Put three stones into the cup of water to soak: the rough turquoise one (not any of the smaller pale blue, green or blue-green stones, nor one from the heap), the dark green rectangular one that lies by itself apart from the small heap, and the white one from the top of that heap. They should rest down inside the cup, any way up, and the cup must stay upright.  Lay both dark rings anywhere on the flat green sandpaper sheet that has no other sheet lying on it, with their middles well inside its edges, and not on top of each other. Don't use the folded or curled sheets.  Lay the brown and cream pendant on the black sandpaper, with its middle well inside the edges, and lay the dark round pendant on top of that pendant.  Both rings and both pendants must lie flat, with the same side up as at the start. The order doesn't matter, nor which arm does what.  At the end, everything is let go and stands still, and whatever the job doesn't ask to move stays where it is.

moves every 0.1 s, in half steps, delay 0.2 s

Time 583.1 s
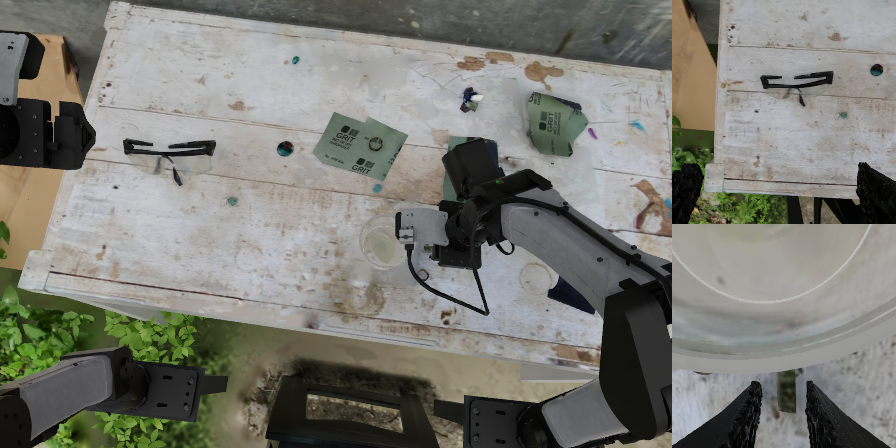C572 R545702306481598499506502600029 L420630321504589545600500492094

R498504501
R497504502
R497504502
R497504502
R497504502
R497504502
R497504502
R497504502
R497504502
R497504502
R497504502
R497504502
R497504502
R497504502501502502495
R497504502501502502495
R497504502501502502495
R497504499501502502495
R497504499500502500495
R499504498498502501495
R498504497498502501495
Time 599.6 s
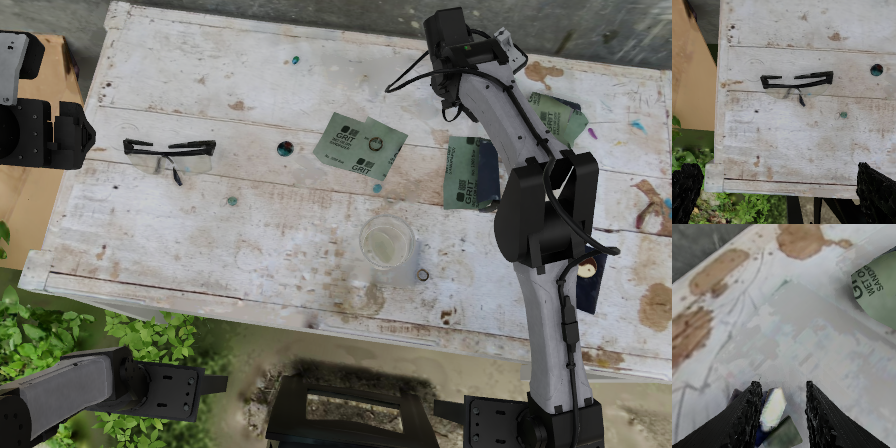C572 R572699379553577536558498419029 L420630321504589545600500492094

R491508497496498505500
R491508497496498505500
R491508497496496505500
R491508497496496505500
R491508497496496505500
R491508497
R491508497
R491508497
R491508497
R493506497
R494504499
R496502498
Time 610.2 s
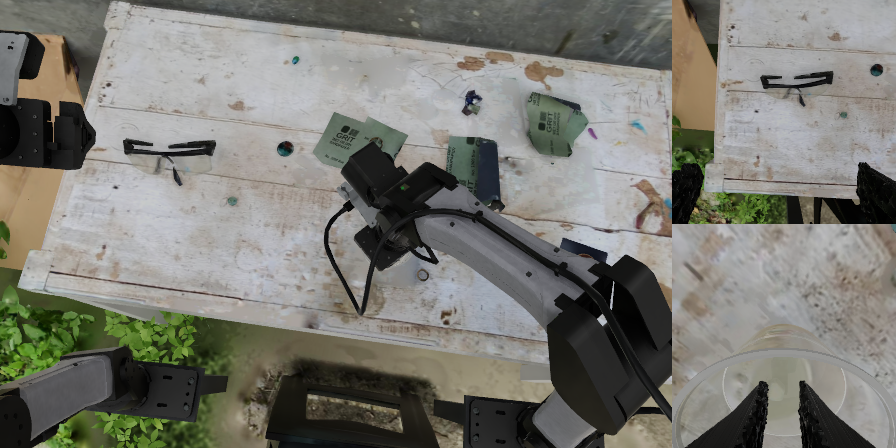C572 R523696305496600505578499562021 L420630321504589545600500492094

R494496509
R496496505
R498496504
R498496504
R498496504
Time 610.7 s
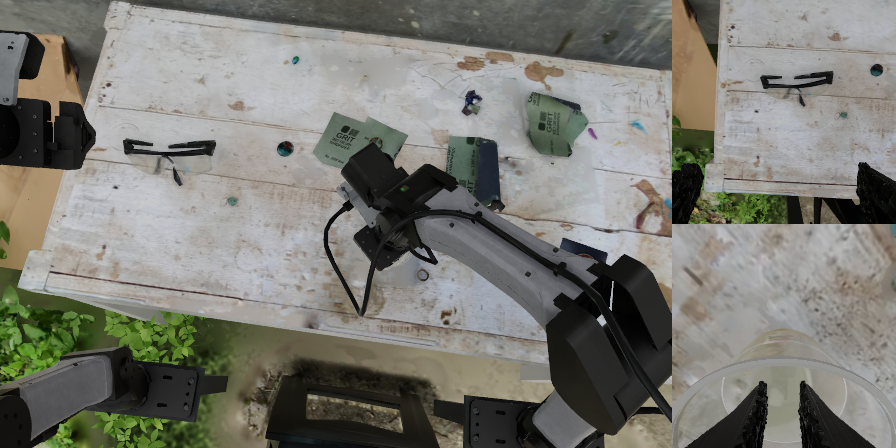C572 R523696305496600506578499562021 L420630321504589545600500492094

R498496504
R498496504
R498496504
R498496504
R498496504
R499496503
R498498501
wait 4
R500480500
R500464500
R498422501
R499380503
R529368479511504510518
R567376445520508516519
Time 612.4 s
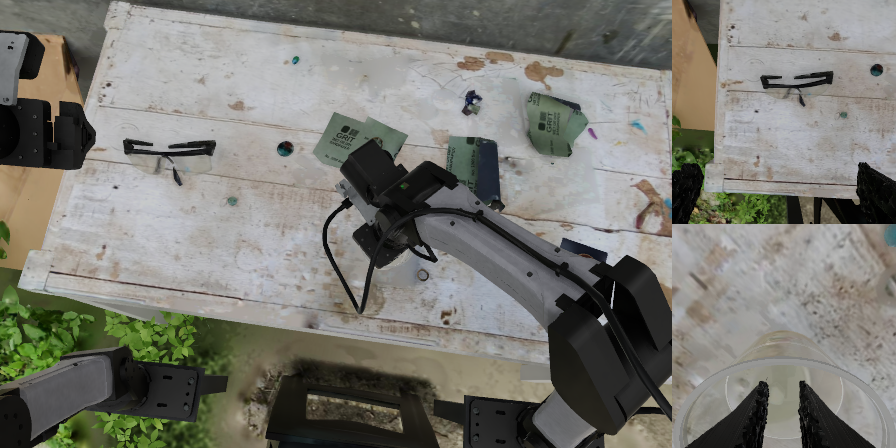C572 R522693307495600507578500562021 L420630321504589545600500492094

R609426411524512518511
R623470407528516522500
R586532442525514517500
R539566487522508516500
R496572524518504512500
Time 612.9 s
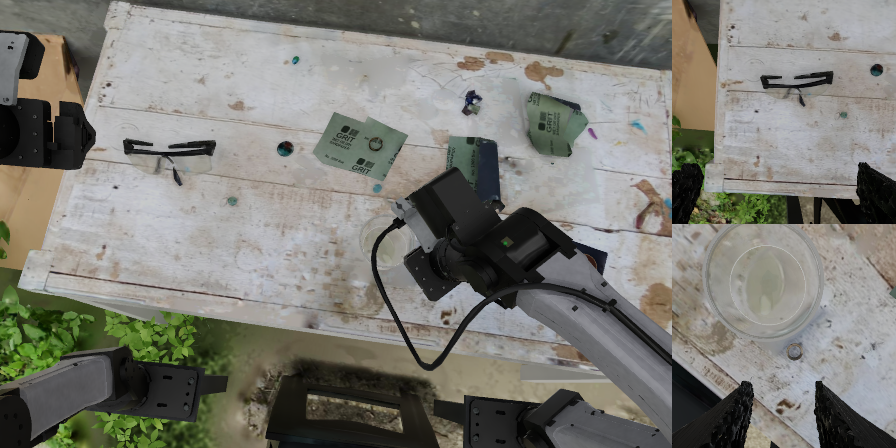C572 R539678292486597520582500558039 L420630321504589545600500492094

R482568538516502511500
R473542543515502512500
R477530538513502509500
R480510532510502508500
R486502523509502506500
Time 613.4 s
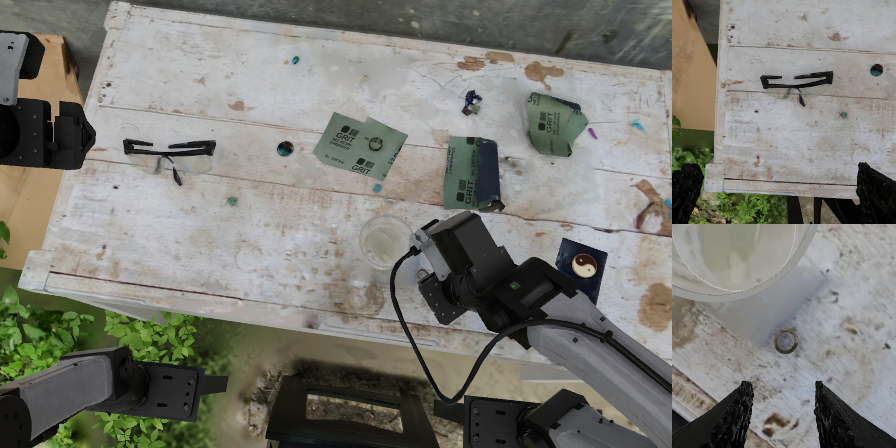C572 R542693290484596525583499556039 L420630321504589545600500492094

R489498516506502506500
R493500512
R495500508
R495500508
R497500507
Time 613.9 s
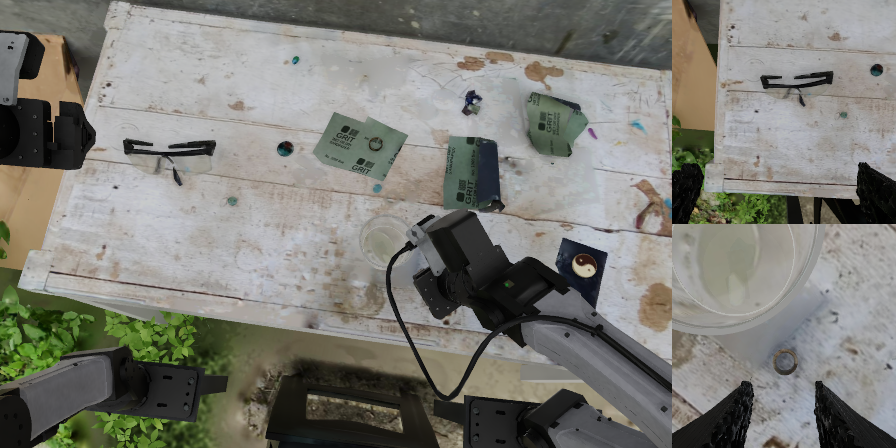C572 R541694293482594528583499556039 L420630321504589545600500492094

R495500508
R495500508
R495500508
R497500507
R497500507
R497500507
R498500504
R498500504
R498500504
R498500504
R498500504
R498500504
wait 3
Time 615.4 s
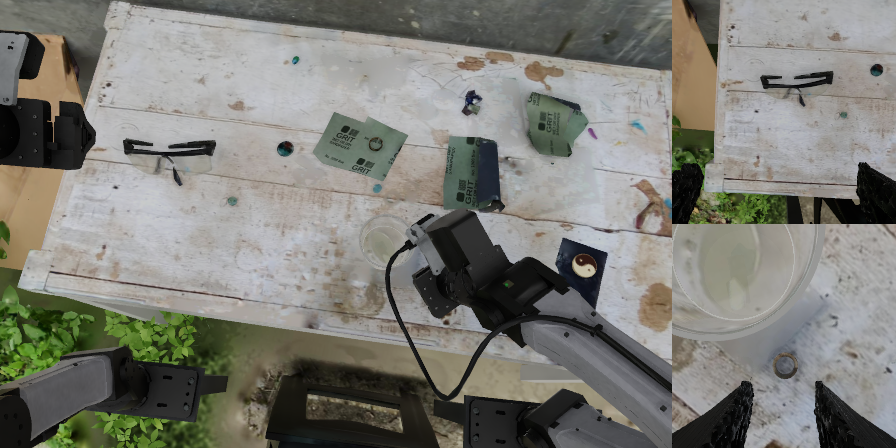C572 R540694293481594529583499556039 L420630321504589545600500492094

hold
R499510503
R499520506
R498532508
R498538508
R498532508
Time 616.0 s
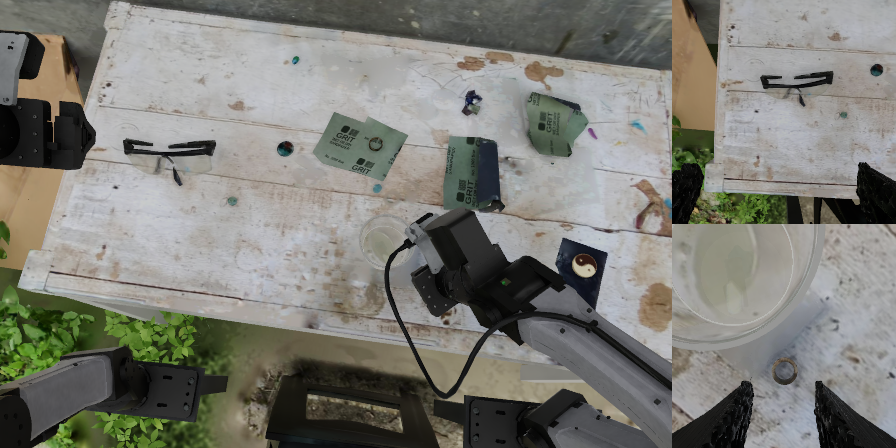C572 R540696294481594529583500555039 L420630321504589545600500492094

R495526508
R495518508
R496514505
R497512502
R498510501
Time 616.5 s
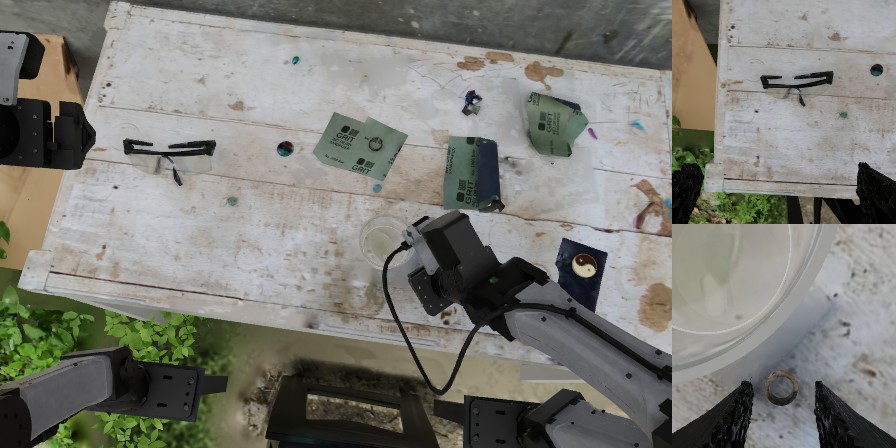C572 R540702295482594528583500555039 L420630321504589545600500492094

R501506497
R504504495
R505504492
R505504492
R505504492
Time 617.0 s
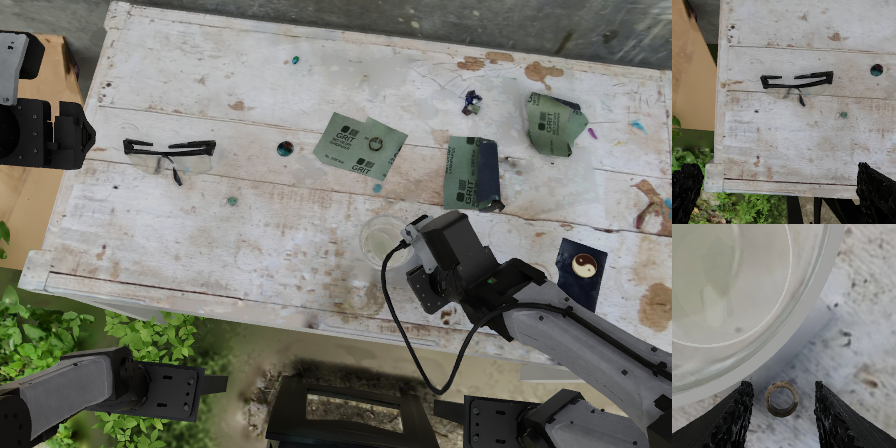C572 R539702296480593530583500555039 L420630321504589545600500492094

R505504492
R505504492
R505504492
R505504492
R503504493
R503504493
R503504493
R503504493
R503504493
R504504495
R504502495498498497495
R504502495498498497495
R504502495498498497495
R504502495499500498495
R504502495499500498495
R504502495499500498495
R506502494498500497495
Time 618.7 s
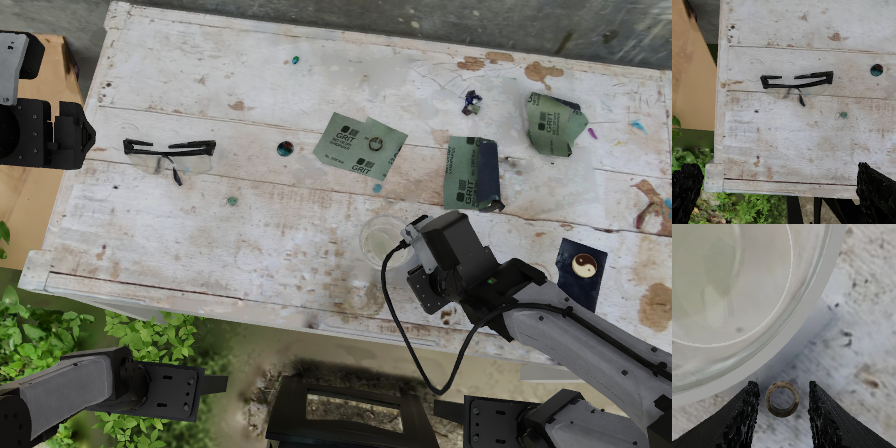C572 R539702296480593530583500555031 L420630321504589545600500492094

R506502494498500497495
R505502497498500497495
R505500497499500498495
R503500498499500498495
R503500498499500498495
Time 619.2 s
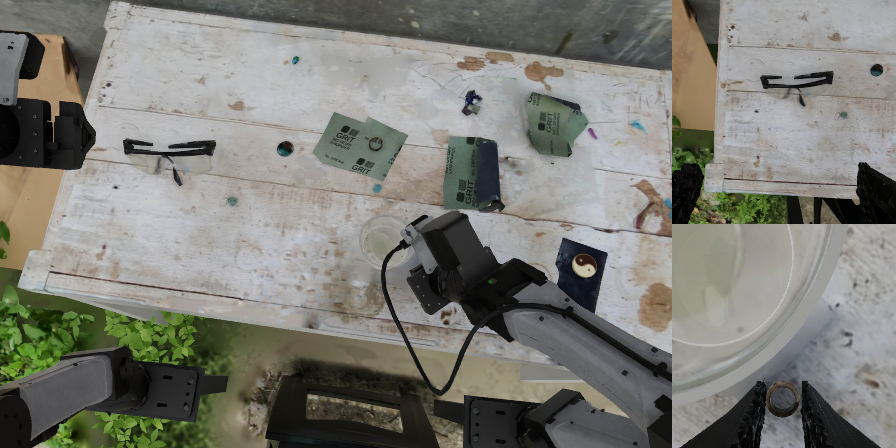C572 R539702296480593530583500555023 L420630321504589545600500492094

R503500498499500498495
R503500498499500498495
R503500498499500498495
R503500498499500498495
R503500498499500498508
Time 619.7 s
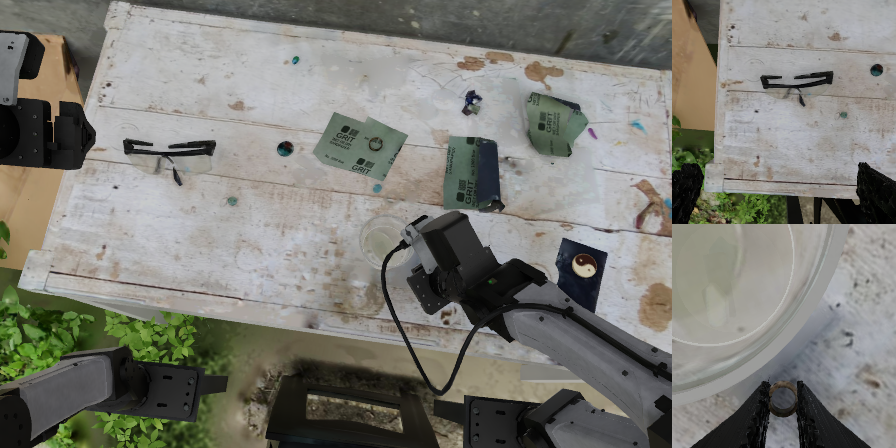C572 R539702296480593530583501555018 L420630321504589545600500492094

R503500498
R503500498
R503484498
R503466498
R502422499
R495378510
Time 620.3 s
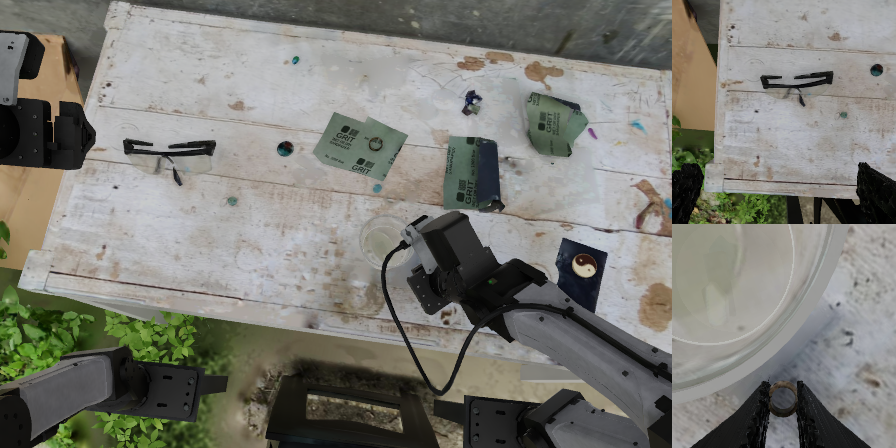C572 R539702296480593530583501555018 L420630321504589545600500492094

R478338536509500503500
R474324545509500503500
R465348563
R457372578
R445422602
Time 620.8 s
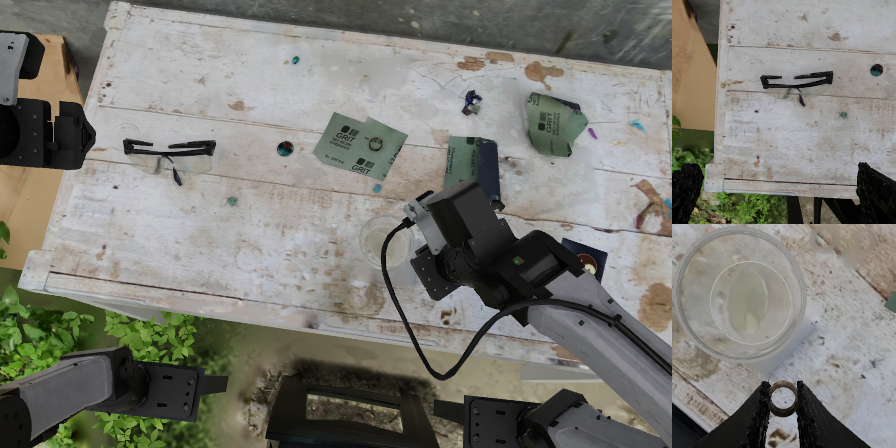C572 R537679299479593529583501555018 L420630321504589545600500492094

R437456619497502495500
R430478631
R423484640
R421490644
R422496645506502501500
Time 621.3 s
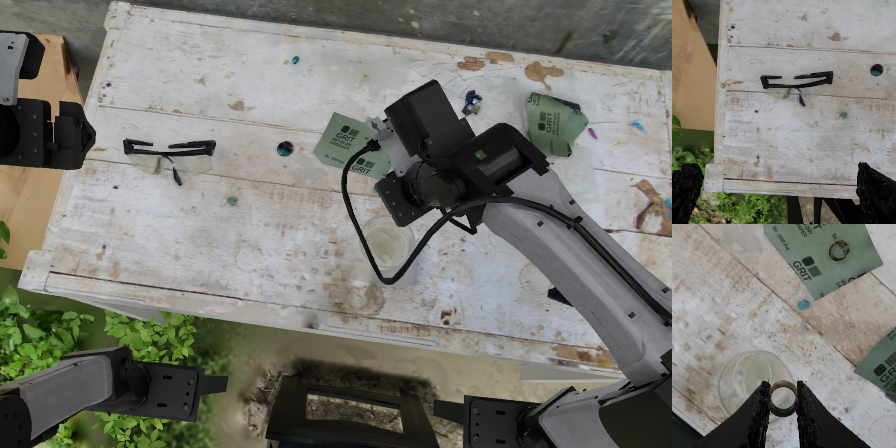C572 R523667320481595526584501555018 L420630321504589545600500492094

R427526635
R436556622
R456590588
R472608563
R483596544
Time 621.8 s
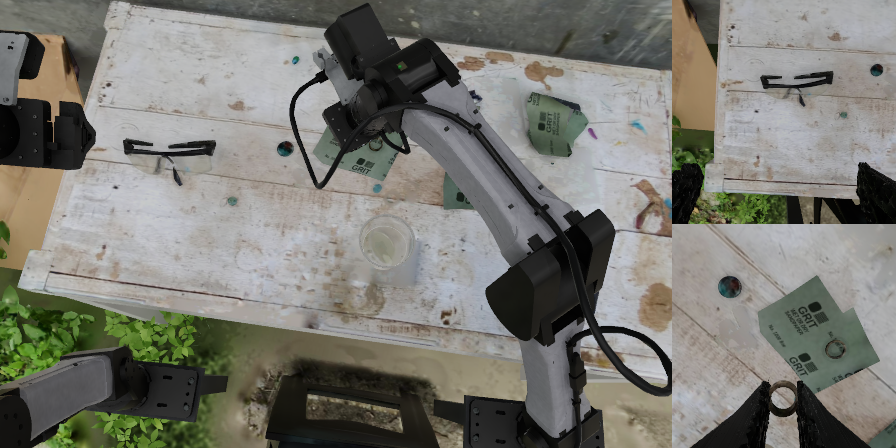C572 R507673346481594527584502554018 L420630321504589545600500492094

R481580548512502504500
R478560550516502506500
R478548550516502506500
R482528545516502506500
R484514541514502507500
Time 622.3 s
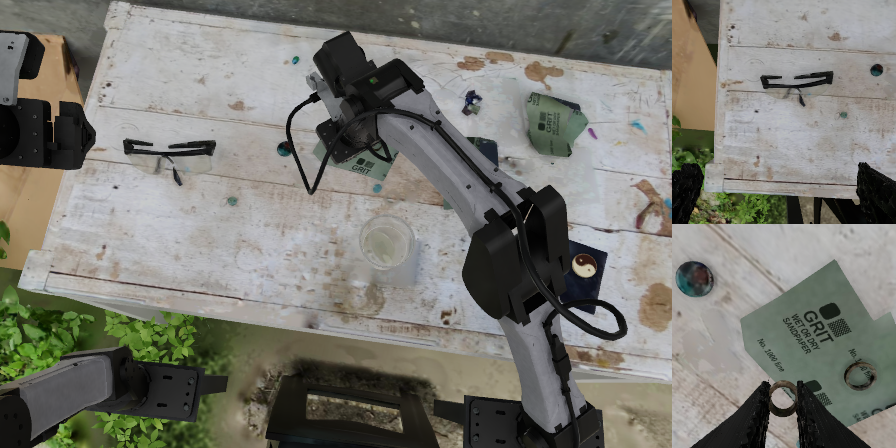C572 R506691348484596522584501554018 L420630321504589545600500492094

R487508535513502506500
R488506534512502504500
R489506531510502505500
R491506530510502505500
R491506530509502503500
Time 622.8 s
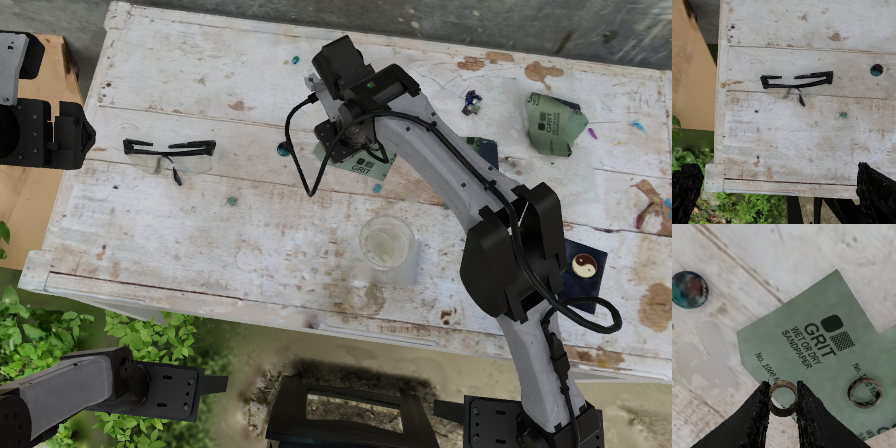C572 R505693350483596524584501554018 L420630321504589545600500492094

R491506530509502503500
R491506530509502503500
R491506530509502503500
R491506530509502503500
R491506530509502503500
R491504530509502503500
R491502527509502503500
R492492524510500505500
R492486524510500505500
R494486520509500503500
R495486518508500502500
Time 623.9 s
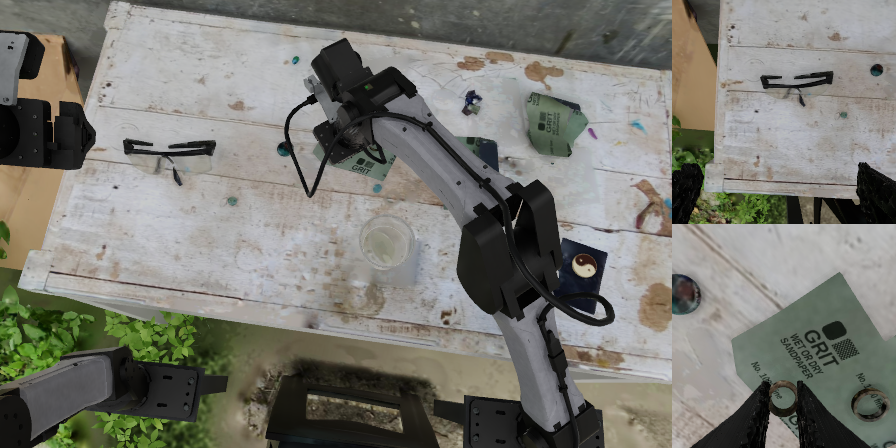C572 R504695351483595525584501554018 L420630321504589545600500492094

R494488516508500502500
R494488516508500502500
R494488516508500502500
R494488516508500502500
R494488516508500502500
R495488515507500503500
R496488512507500503500
R497490509
R499492506
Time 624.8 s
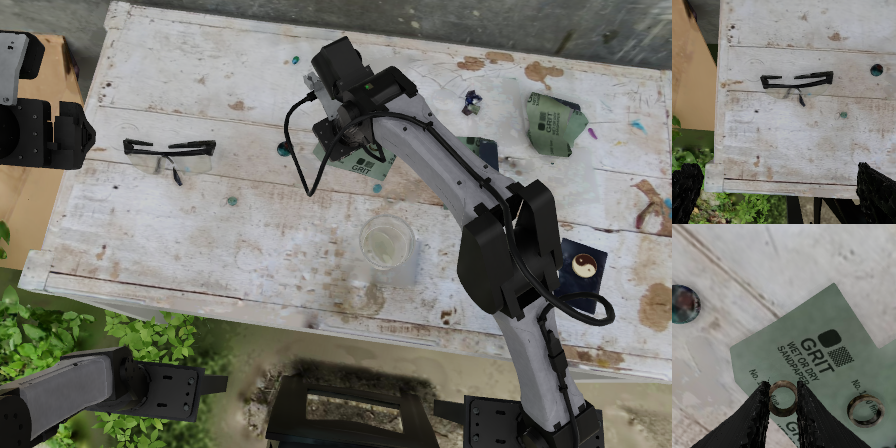C572 R504695352482595527584501554018 L420630321504589545600500492094

R500494504
R501494502
R501494502
R501494502
R501496502
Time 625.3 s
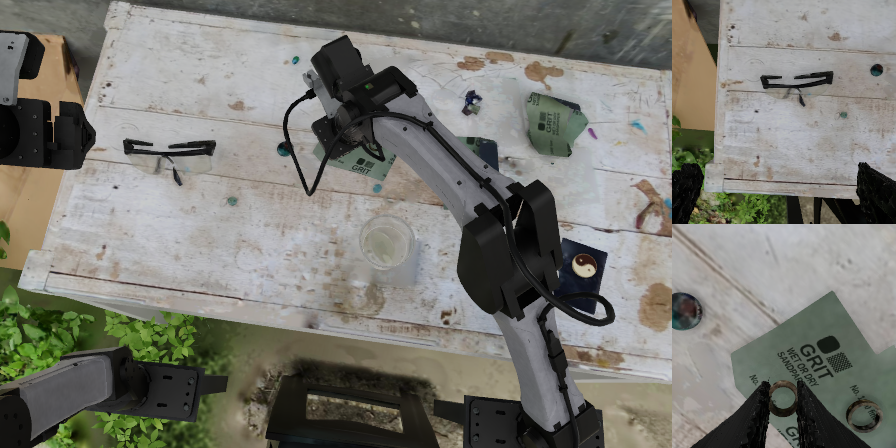C572 R504694353481594528584501554018 L420630321504589545600500492094

R501496502
R501496502
R501494502
R501494502
R501496502
R501496502
R502504503
R502512506
R503522508
R505534508
R506542506
R507548500
R507544496495500496500
R506538494495498496500
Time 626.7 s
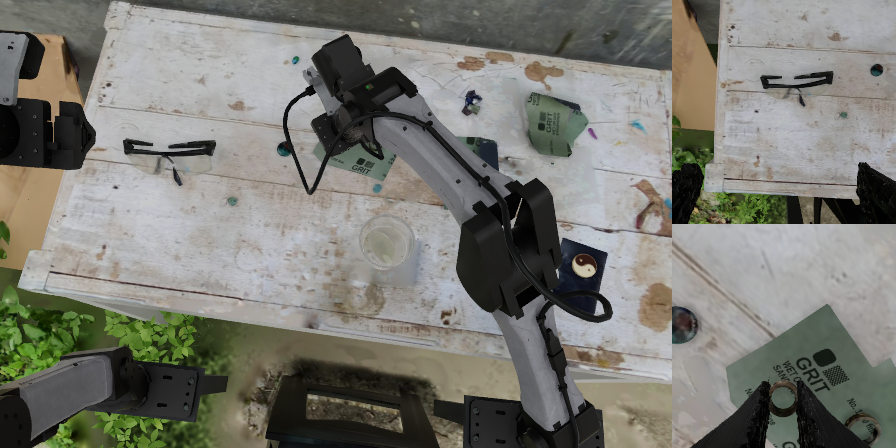C572 R503695356480593531585501553018 L420630321504589545600500492094

R506532494
R506530494
R506528491
R506526491
R507526488495498496514
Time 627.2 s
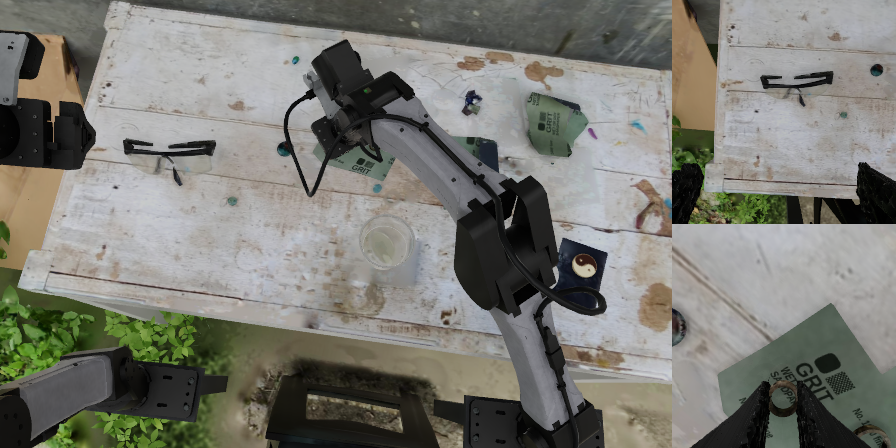C572 R503698356480593531585500553018 L420630321504589545600500492094

R506524491495498496513
R508524490495500496508
R506522491
R506522491
R505522490
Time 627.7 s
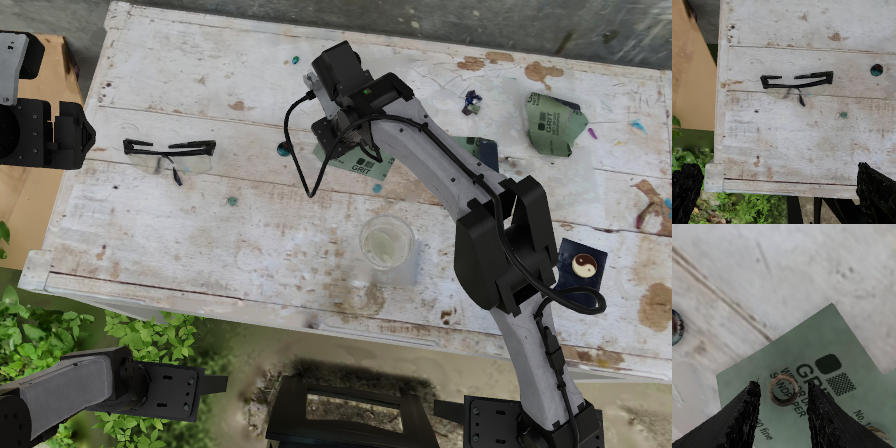C572 R503699356480593531585500553031 L420630321504589545600500492094

R505522490
R505522490
R505522490
R505522490
R506520491
R505520492
R505518492
R505518492
R505518492
R505518492
R505518492
R503516493
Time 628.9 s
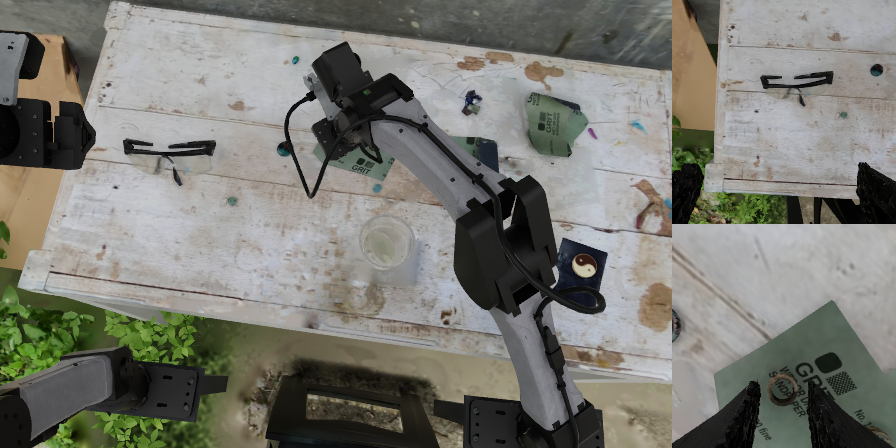C572 R503699356481593530585500553031 L420630321504589545600500492094

R502510496
R501504497
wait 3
R501486497
R502468499
R499426498501498502517
R496384498501498502517
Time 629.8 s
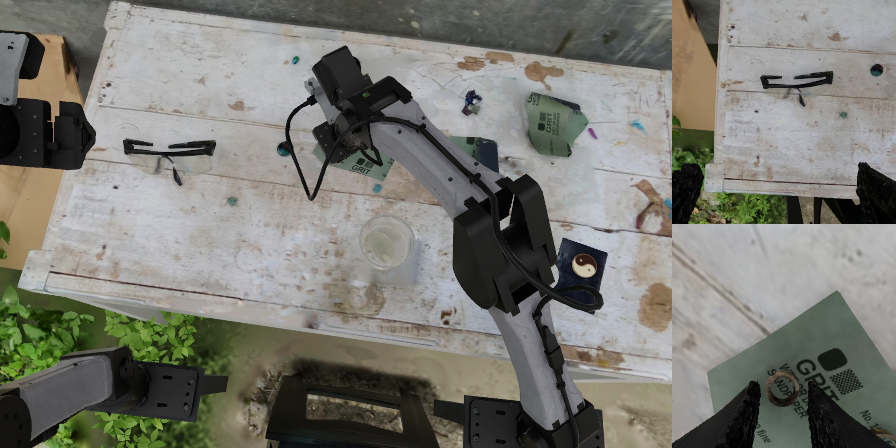C572 R504701355482594529585500553031 L420630321504589545600500492094

R473350491509494506509
R455340479513490509500
R421394455514482510500
R380428439519476514500
R381484448519476514500
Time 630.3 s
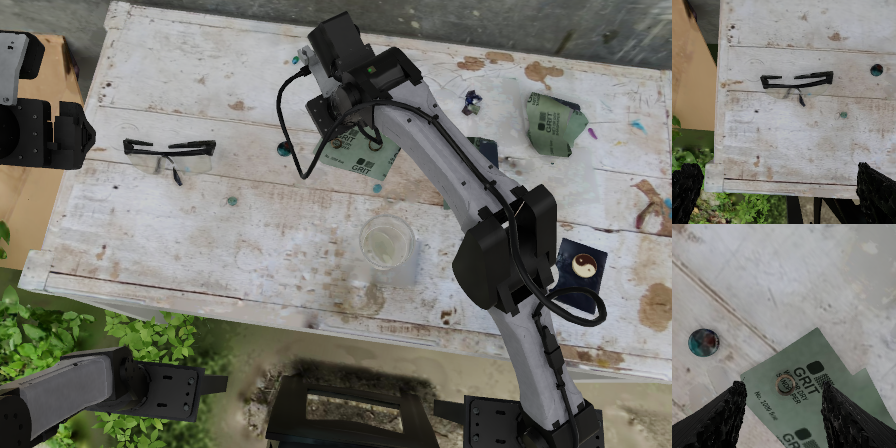C572 R500684358477591535584500554047 L420630321504589545600500492094

R400510474522482519500
R439510508522492519500
R463498531522498519500
R468474539522500519500
R473478532518500517500
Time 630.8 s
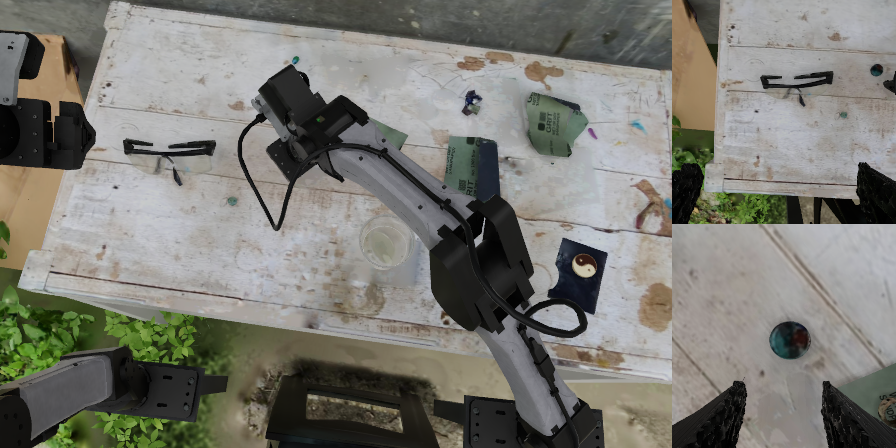C572 R484696347473591532576500565047 L420630321504589545600500492094

R481478522512500511500
R488478515508500509500
R489476512507500507500
R492478510504500507500
R493478507504500507500
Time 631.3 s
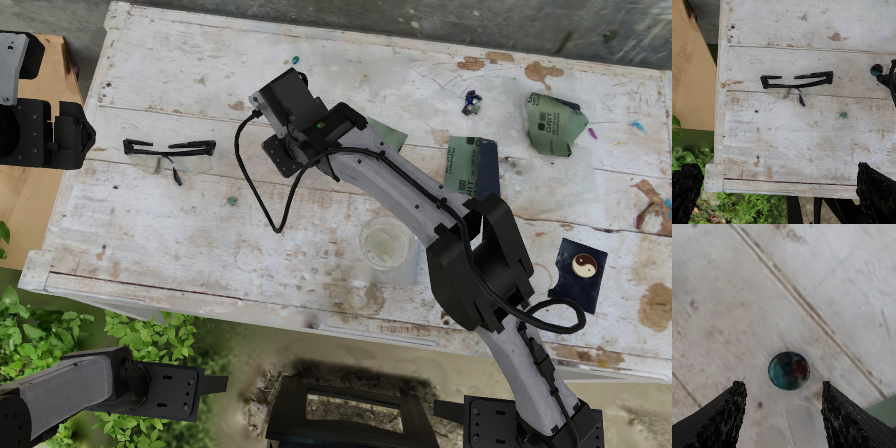C572 R481696350468587538576500565047 L420630321504589545600500492094

R493480507504500507500
R493480507504500507500
R494478506503500505500
R494478506503500505500
R494478506503500505500
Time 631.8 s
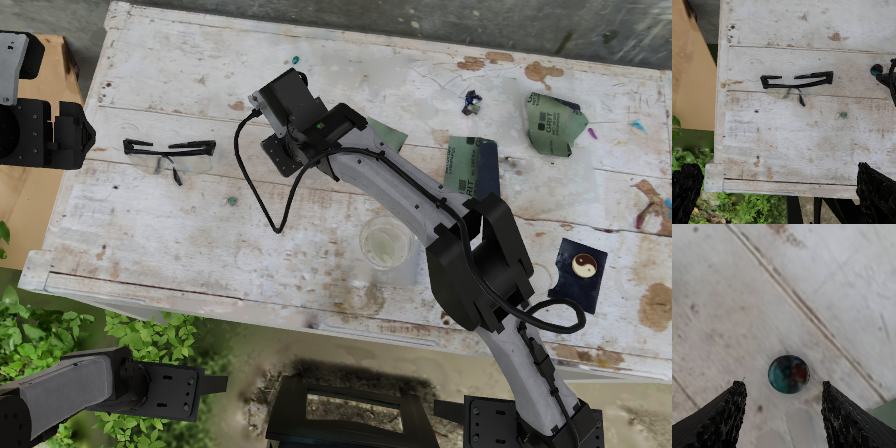C572 R481696351468586538576500565047 L420630321504589545600500492094

R494478506503500505500
R494478506503500505500
R494478506503500505500
R494478506503500505500
R494488509503500505500
R493498512504500507500
R494512516504500507500
R494526516
R498538508
R499548503
R501552497
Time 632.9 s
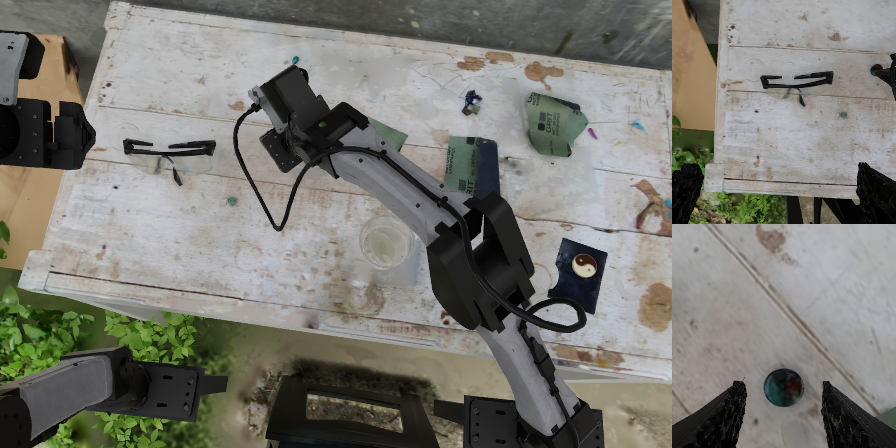C572 R480695353465584542577500564047 L420630321504589545600500492094

R501548494494498499500
R501542494
R501538494
R501532494
R503530493495498496500
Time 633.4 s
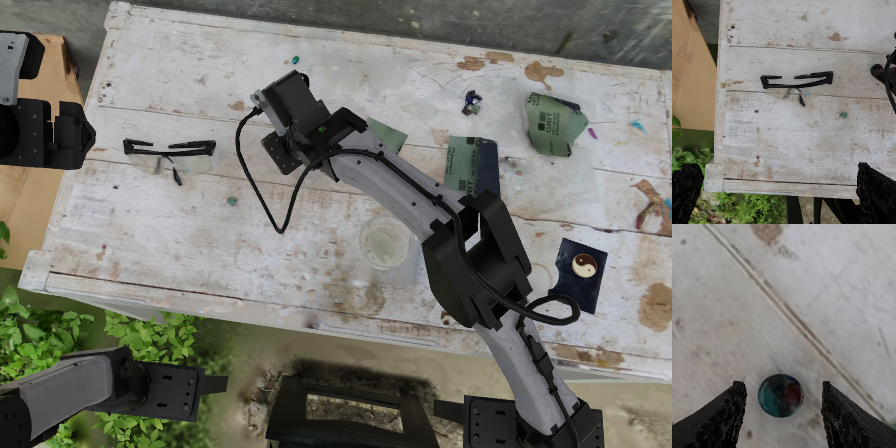C572 R480699354465584542577500564047 L420630321504589545600500492094

R503528493495498496500
R503528493495498496500
R503528493495498496500
R503526493493498497500
R503526493493498497500
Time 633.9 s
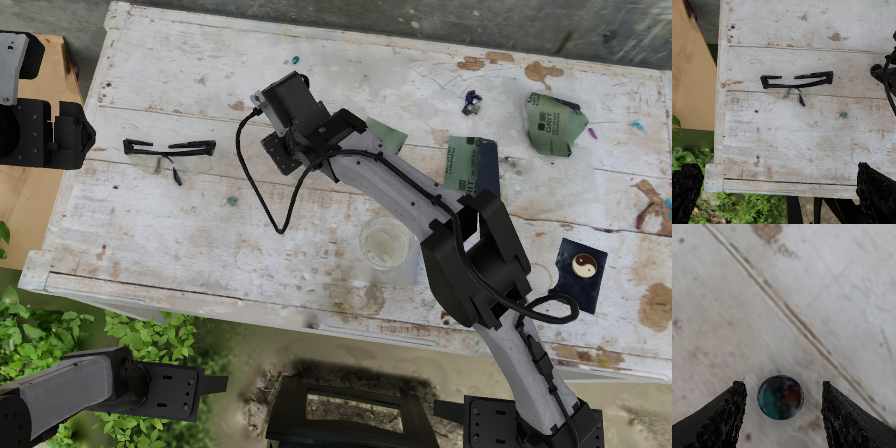C572 R480699354465584542577500564047 L420630321504589545600500492094

R502524492494498499500
R503522493
R503522493
R503522493
R503522493
R503522493
R503522493
R503522493
R501520494
R500514496
R498506497
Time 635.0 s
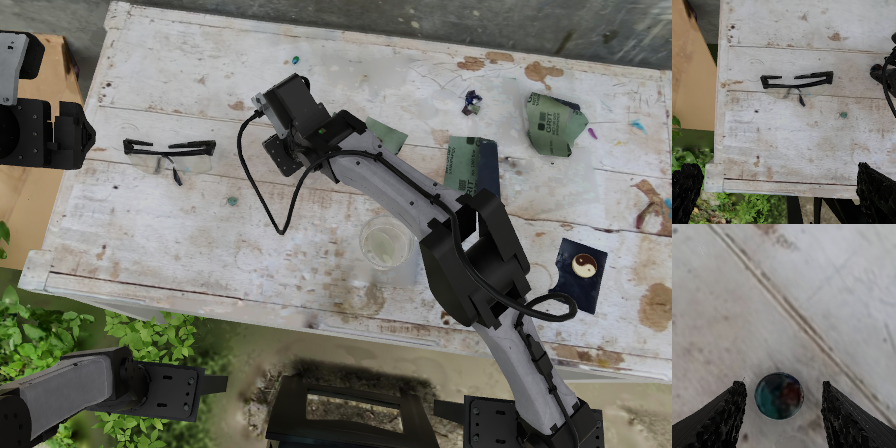C572 R480701354466584541577500564047 L420630321504589545600500492094

R499502498
R498502497
R498502497
R498502497
R498502497
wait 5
R499502498499500498495
R499502498499500498495
R499502498499500498495
R499502498499500498495
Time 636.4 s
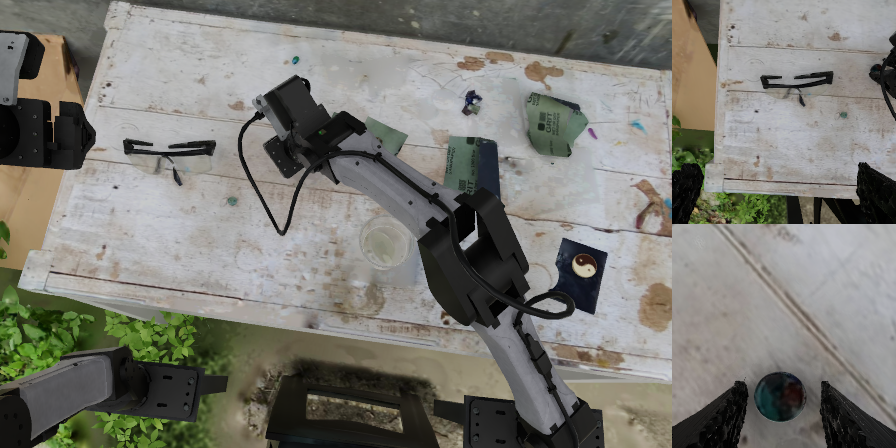C572 R480702353465585541576500564046 L420630321504589545600500492094

R499500498499500498495
R501502497499500498495
R499502498499500498495
R501502497499500498495
R501500497499500498495
